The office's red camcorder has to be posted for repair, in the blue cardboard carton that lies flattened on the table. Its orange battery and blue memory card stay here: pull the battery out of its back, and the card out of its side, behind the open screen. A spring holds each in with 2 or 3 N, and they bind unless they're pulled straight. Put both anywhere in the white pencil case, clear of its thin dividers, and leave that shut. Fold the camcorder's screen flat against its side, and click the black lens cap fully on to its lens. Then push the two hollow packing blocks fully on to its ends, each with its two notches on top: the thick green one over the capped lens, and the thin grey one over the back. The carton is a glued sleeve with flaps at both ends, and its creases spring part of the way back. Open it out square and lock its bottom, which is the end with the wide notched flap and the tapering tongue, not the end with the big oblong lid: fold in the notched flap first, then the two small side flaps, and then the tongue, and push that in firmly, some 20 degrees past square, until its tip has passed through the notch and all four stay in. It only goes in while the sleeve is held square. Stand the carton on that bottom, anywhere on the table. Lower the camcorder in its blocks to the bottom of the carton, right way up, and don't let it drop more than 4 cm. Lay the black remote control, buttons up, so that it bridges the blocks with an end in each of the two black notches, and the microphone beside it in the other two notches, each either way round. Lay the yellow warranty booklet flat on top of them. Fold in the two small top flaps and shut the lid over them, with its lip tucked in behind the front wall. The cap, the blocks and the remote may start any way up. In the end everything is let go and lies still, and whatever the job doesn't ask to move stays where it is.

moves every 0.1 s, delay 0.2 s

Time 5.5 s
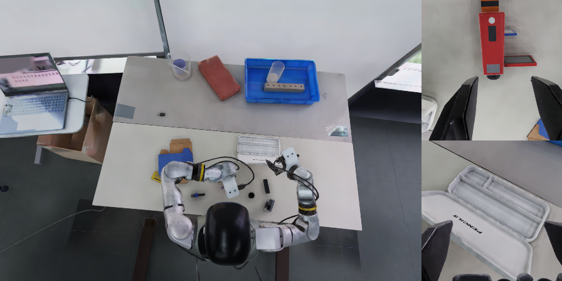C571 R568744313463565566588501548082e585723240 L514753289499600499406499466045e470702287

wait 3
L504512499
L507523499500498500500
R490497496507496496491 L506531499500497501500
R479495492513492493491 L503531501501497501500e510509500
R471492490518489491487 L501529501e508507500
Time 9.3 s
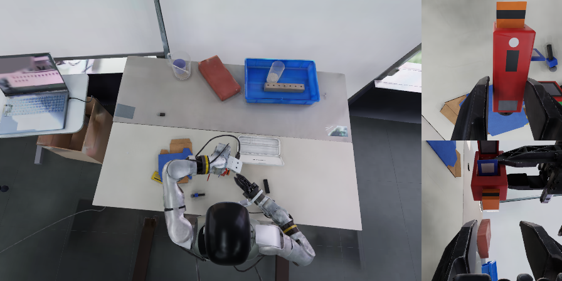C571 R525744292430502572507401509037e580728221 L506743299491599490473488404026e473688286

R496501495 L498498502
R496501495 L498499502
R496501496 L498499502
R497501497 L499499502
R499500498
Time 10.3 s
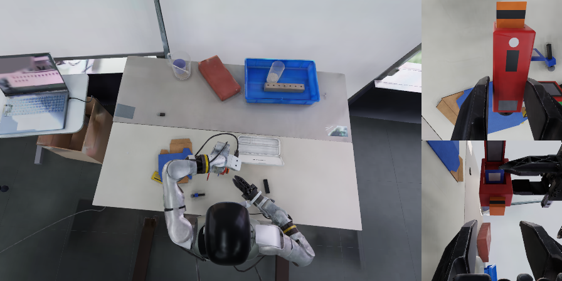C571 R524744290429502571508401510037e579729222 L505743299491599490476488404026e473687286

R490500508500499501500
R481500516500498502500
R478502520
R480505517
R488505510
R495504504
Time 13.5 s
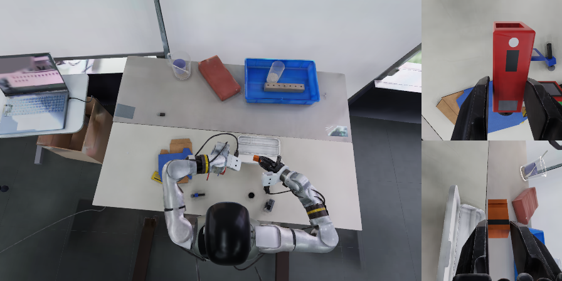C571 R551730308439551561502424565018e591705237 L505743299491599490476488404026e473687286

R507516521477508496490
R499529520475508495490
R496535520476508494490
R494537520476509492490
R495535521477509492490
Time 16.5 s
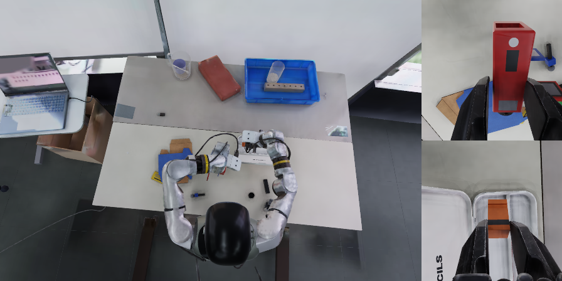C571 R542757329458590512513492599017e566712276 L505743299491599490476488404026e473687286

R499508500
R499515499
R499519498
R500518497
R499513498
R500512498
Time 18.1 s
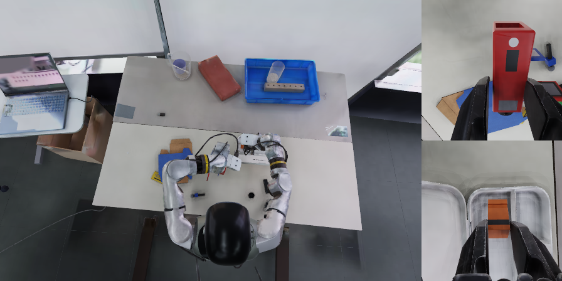C571 R542766330458590514513491599019e563716277 L505743299491599490476488404026e473687286

R501504498
R499502498
hold
hold
hold
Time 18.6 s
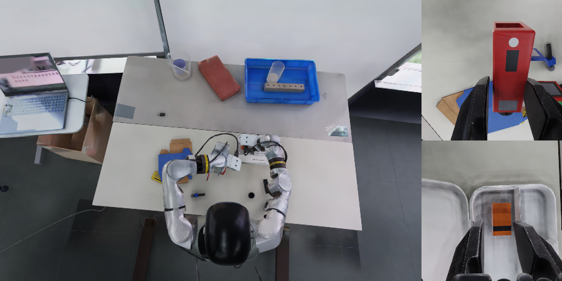C571 R542767329458590512513492599025e563716277 L505743299491599490476488404026e473687286

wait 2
R501488500
R501476500
R506457497504499501505
R508446493508498503505
R513448485515496505510
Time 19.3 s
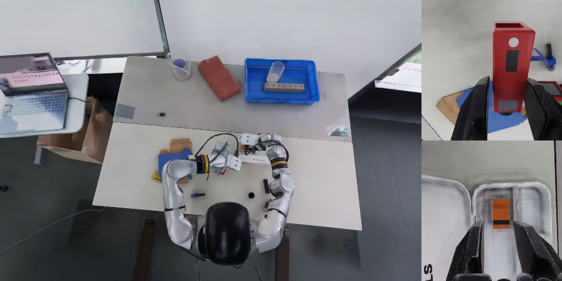C571 R544761328460591512513492599026e568714274 L505743299491599490476488404026e473687286

R510458478518494507507
R503469477522494508507
R488472479525492509500
R483477480526492508500
R481478481526492508500
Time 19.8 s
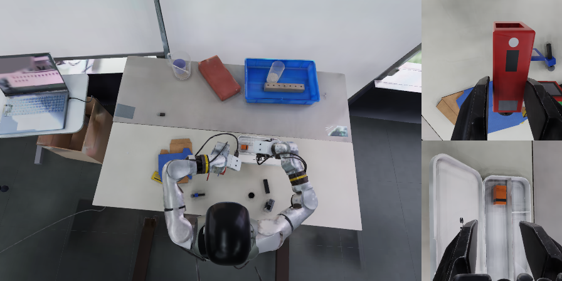C571 R550747319455584531508469595038e583710260 L505743299491599490476488404026e473687286

R480480482526493508500
R481481482527494507500e512489467
R481481482527494507500e510487469
R480482480527493507500
R481483480526493507500
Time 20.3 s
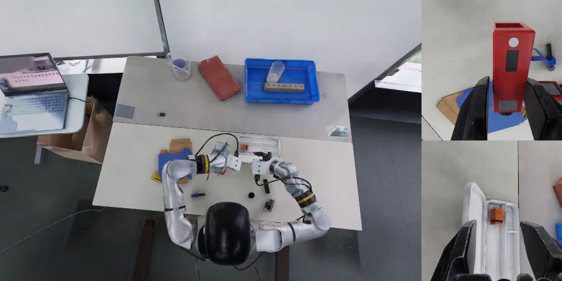C571 R543743309446566552504440580038e589709244 L505743299491599490476488404026e473687286

R482483480527493506500
R482484480527493506500
R483485479526494505500
R482488478526494505500
R480491477525494505500
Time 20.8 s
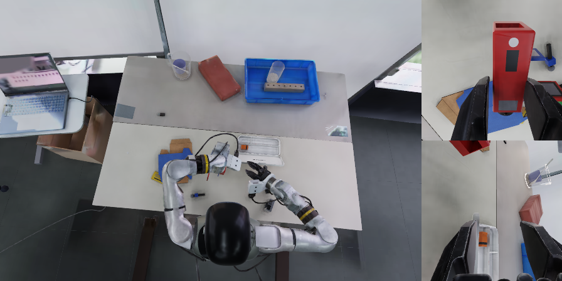C571 R536739300437540566503416554038e590708233 L505743299491599490476488404026e473687286

R474498476525494505500
R470506475521494504500
R477508481514495503500
R480510485509496501500
R483512489506498500500
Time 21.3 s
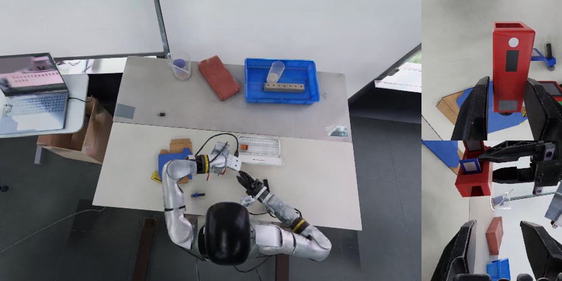C571 R525737292430512570506403522038e588717227 L505743299491599490476488404026e473687286

R482512491505499501500
R485511491504499501500
R488509492
R490508493501499501500
R491506494501499501500
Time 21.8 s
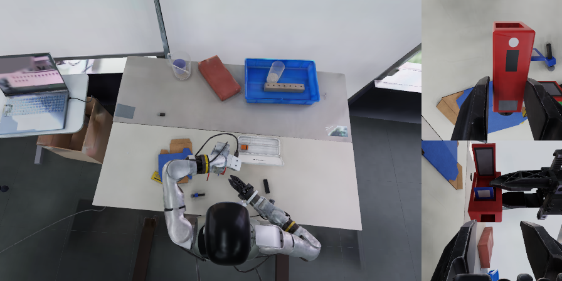C571 R518741289428505569506401514038e584725226 L505743299491599490476488404026e473687286

R492506493501499501500
R492506493501499501500
R492505494501499501500
R494504494
R497502495e495504493
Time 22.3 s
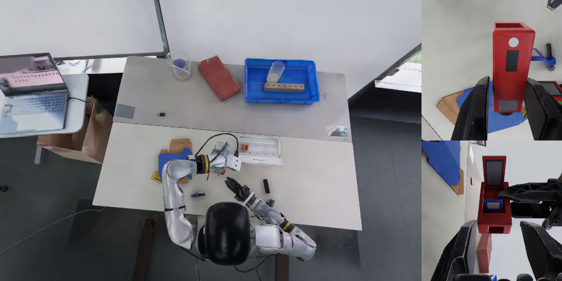C571 R515743288427503568506401510038e582728226 L505743299491599490476488404026e473687286

R498501495
R499501496
R500501496
R499501496
R499500497
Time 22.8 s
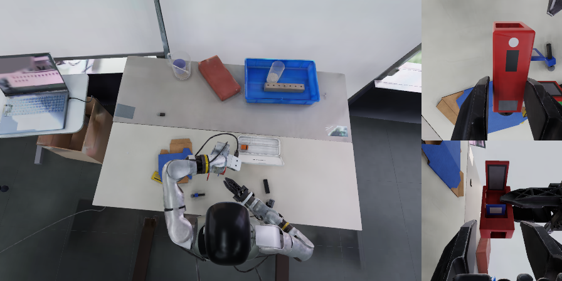C571 R514744288427503568506401510038e580730225 L505743299491599490476488404026e473687286

R499499498
hold
hold
hold
hold
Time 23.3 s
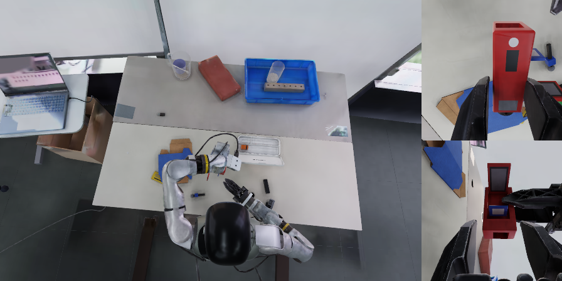C571 R514744287427503568507401511038e579731225 L505743299491599490476488404026e473687286

hold
R491499508501500502500
R483499515501500503500
R479502518
R482506515
R489505509
R495504504
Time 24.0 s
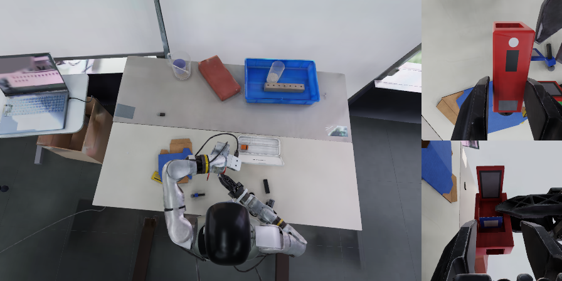C571 R508743293427498568511401509038e576735229 L505743299491599490476488404026e473687286

R499504501499500499478
R499502500500500499478
R499501500500500499487
hold
hold
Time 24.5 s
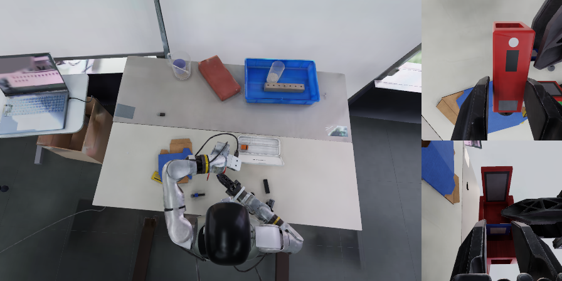C571 R507744294427500568509401510021e574737230 L505743299491599490476488404026e473687286

hold
R499500495500499500506
R498499491
R497498486
R496498484
R498497482499500500500
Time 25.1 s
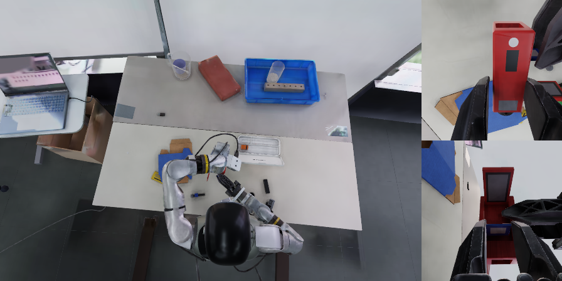C571 R507744292427500569509401510021e575736229 L505743299491599489476487404026e473687286

R502497482498501499500
R517496489493502498500
R531495498490504496500
R539493504487505496500
R540491507486506497500
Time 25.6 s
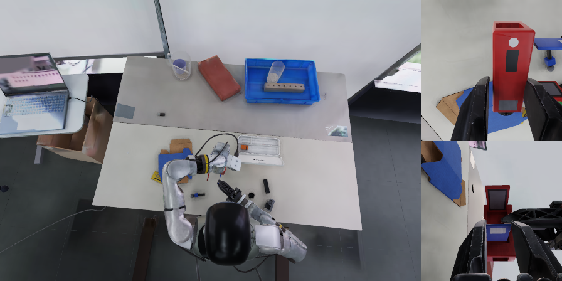C571 R511743286428508569506402517021e578731224 L505743299491599490476488404026e473687286

R541491509485507497500
R535491509487506498500
R533492514485507497500
R533491519483508495500e509473504
R533492523481509494500e507478508
